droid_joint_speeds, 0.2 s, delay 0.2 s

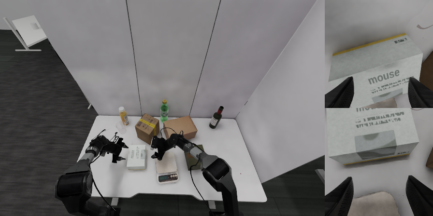R joints 38 123 -91 38 47 -69, 334 80 101, -2 60 -80, 99 -7 -8, 60. L joints 10 92 -55 -31 52 -53, 315 263 109, 18 -41 -90, 97 -9 23, 61. Camera -42 19 956, 66 2 -75, 4 -100 1

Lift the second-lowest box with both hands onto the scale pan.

[-0.16, -0.24, 0.27, 0.01, -0.01, 0.45, 0.39, -0.31, -0.05, -0.03, 0.10, -0.09, 0.31, 0.39]
